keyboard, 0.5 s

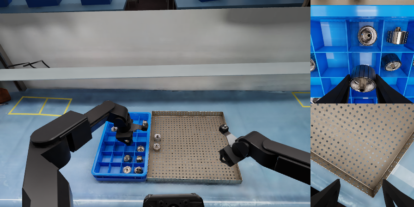R 272 703 435, -17 94 29, 86 -1 51, 60. L -146 756 561, 9 100 0, -3 0 -100, 35. Camera 843, -2 68 73, 100 3 0

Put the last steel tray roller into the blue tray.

L> a1 f18 s3 x35
